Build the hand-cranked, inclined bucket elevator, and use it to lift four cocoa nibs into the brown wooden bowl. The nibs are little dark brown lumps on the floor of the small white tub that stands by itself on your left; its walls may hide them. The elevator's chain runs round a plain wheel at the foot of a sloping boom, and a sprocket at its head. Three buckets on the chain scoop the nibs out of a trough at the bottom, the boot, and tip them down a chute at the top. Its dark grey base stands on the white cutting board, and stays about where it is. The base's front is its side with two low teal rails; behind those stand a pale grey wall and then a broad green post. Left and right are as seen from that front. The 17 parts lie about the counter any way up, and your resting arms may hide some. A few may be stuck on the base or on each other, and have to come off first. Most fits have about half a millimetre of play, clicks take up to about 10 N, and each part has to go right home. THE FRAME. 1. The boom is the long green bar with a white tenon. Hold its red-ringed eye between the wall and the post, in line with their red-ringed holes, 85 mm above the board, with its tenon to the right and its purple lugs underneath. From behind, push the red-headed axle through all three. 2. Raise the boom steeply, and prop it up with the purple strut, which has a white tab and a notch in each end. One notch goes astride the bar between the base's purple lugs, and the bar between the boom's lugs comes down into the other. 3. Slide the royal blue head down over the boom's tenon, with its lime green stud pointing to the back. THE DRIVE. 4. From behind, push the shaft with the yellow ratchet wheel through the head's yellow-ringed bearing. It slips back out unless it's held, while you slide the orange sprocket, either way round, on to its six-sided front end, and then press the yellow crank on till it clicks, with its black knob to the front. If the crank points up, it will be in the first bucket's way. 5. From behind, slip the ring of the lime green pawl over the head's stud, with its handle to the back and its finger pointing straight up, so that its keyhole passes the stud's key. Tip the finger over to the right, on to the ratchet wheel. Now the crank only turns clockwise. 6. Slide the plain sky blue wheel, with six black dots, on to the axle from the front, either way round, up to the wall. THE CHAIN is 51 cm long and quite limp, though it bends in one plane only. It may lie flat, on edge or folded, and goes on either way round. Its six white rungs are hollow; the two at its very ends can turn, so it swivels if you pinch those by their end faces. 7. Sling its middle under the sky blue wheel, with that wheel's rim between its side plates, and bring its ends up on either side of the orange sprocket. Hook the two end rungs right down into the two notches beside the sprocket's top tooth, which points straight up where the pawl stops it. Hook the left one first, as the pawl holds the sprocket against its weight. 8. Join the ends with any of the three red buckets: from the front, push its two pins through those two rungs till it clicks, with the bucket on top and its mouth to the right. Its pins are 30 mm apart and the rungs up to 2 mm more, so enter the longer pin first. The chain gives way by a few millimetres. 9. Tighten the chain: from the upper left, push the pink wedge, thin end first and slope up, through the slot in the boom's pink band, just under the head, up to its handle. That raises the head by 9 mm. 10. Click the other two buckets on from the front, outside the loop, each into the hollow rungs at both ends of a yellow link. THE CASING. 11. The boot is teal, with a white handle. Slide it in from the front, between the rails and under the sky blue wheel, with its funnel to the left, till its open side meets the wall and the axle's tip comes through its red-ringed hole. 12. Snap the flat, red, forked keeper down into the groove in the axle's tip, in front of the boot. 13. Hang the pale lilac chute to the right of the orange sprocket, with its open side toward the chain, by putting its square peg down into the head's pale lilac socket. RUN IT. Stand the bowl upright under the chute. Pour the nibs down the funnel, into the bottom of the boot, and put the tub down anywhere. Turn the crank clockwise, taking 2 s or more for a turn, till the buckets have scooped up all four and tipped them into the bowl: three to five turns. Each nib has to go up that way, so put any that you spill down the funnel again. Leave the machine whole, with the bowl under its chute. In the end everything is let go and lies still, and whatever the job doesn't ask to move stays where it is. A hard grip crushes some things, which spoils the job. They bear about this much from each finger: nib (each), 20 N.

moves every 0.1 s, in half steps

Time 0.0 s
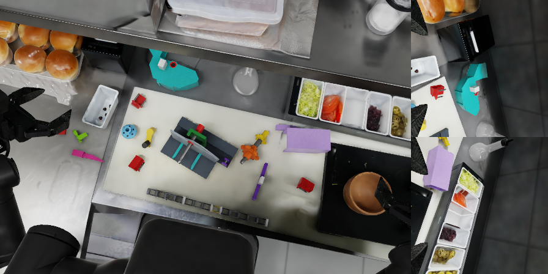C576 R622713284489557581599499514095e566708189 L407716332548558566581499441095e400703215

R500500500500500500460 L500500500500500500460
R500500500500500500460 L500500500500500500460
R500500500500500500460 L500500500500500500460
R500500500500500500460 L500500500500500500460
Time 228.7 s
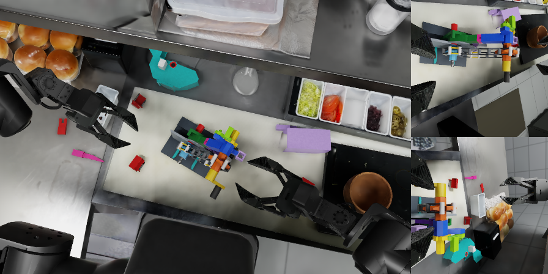C576 R523709280424545547550495586058e621639191 L454711302559576473454504411036e366639254

L453492502503508503500e500438502
L469496497501506504500e506454507
L481500496e503472503
L494498499e502490502
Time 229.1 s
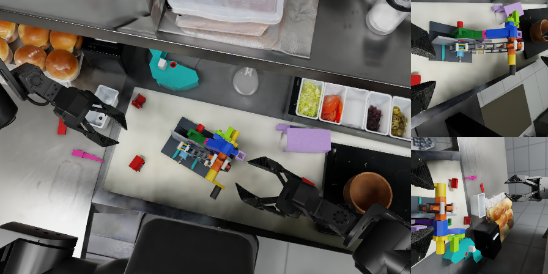C576 R523709280424545547550495586058e621639191 L449710302557577472451504413036e366630254

hold
hold
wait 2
R501500504500502500500e500500500
R506500517498510502500e500504502
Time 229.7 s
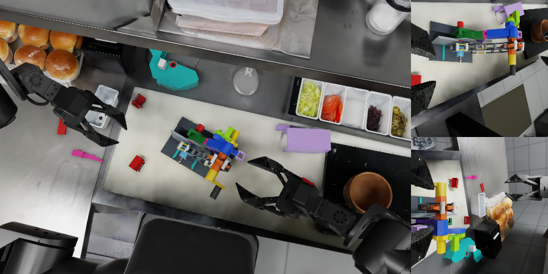C576 R523709281425545548552496586058e621639191 L449710302557577472451504413036e366630254

R514502536495522507500e499512506
R523508550494532511500e500518508
R536516560492540512500e500524510
R547528563488548513500e498528511
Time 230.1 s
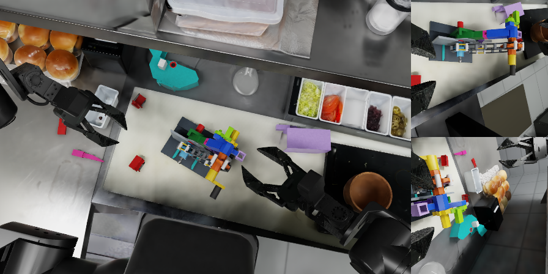C576 R530712292436543564572504569058e621643193 L449710302557577472451504413036e366630254

R561542562485556514500e498534509
R577558553480560513500e495538507
R590578537474564510500e495538505
R600594517469566507500e493540504
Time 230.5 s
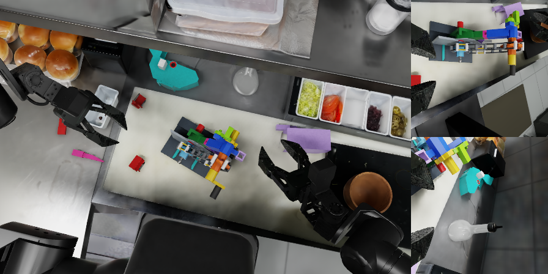C576 R548724302466551579594518529058e620650194 L449710302557577472451504413036e366630254

R601604494466564503500e492540502
R600612470463564500500e489540498
R593612447461560498500e489540496
R580606427461554498500e488536492
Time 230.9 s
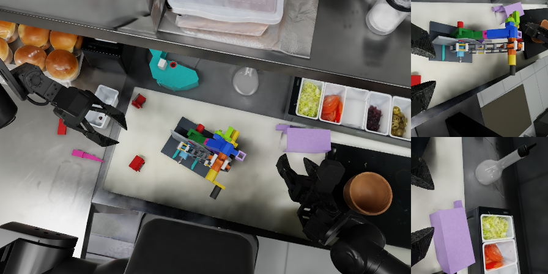C576 R569746295502571570596518479058e618657194 L449710302557577472451504413036e366630254

R572596417460548497500e490532492
R554584412462540496500e490528492
R540564423470532496500e490524492
R527546439477524497500e492518493
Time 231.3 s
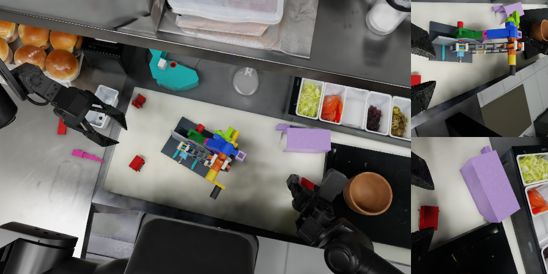C576 R580762279520586547587506451058e616662193 L449710302557577472451504413036e366630254

R514528462485514499500e495510497
R505510487496506501500e498504498
R503502497
hold
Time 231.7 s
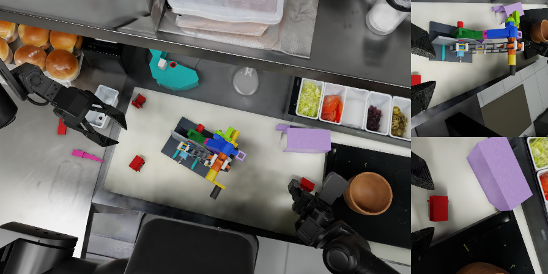C576 R581764275522588543585504447058e616663192 L449710302557577472451504413036e366630254

hold
hold
R504510507
R507520511
R502516510
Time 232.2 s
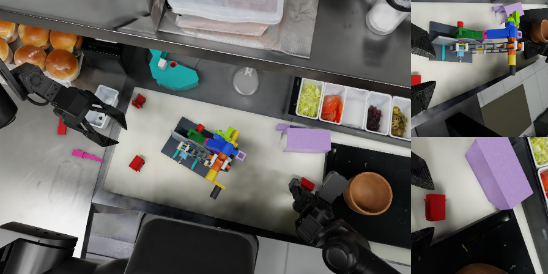C576 R582766276523587543584504447058e615665192 L449710302557577472451504413036e366630254

R502516510498498500500
R503518512
R505518511
R502512508
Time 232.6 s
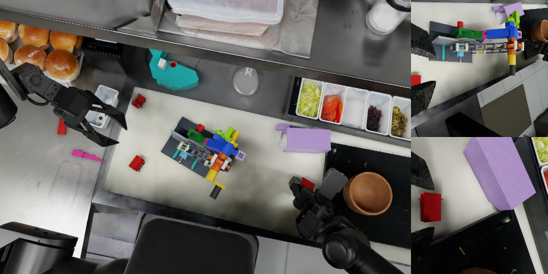C576 R583770278522588542585504447058e615667193 L449710302557577472451504413036e366630254

R499508504
R498504502500500502471
R497502503500500502471
R500502500500500500477
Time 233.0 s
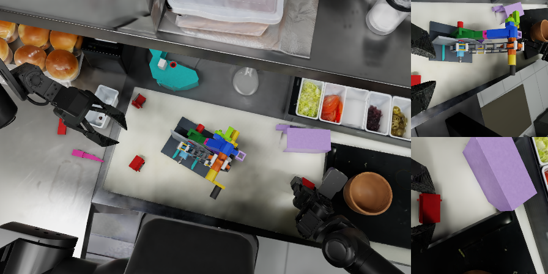C576 R583770279521588543585505447044e614667194 L449710302557577472451504413036e366630254

R500500500500500500487
R500500500500500500486
R500500500500500500486
R500488500
R500476500
R502468502
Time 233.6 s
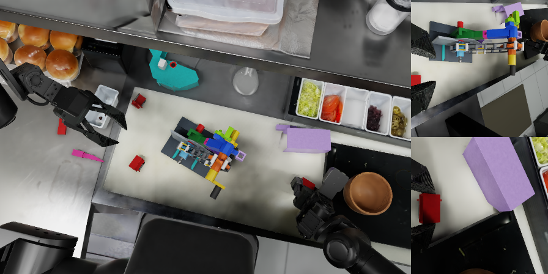C576 R582768278521588542585505447044e615666193 L449710302557577472451504413036e366630254

R502468502
R502468502
R503468503
R503480503
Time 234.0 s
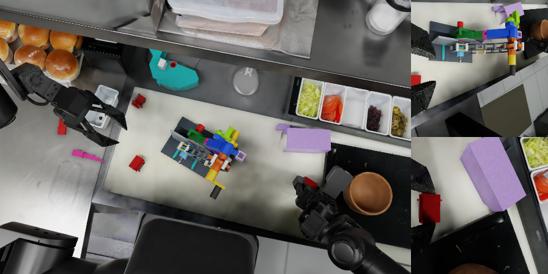C576 R582762279521588542585505447044e616662193 L449710302557577472451504413036e366630254

R502492502
hold
hold
R484486510500496502490e501500504
R441452531500488510490e502498516
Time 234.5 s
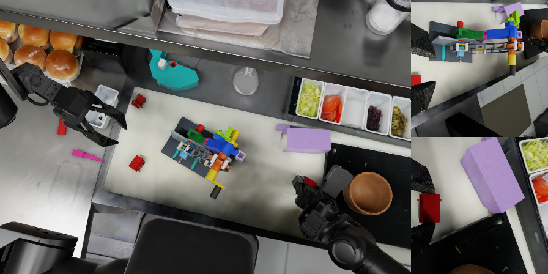C576 R580760279519589542586506449044e617661194 L449710302557577472451504413036e366630254

R385402554502476520490e505496530
R340348564508460525490e507492539
R315312543513442524490e506484546
R317296508518432516490e507478550
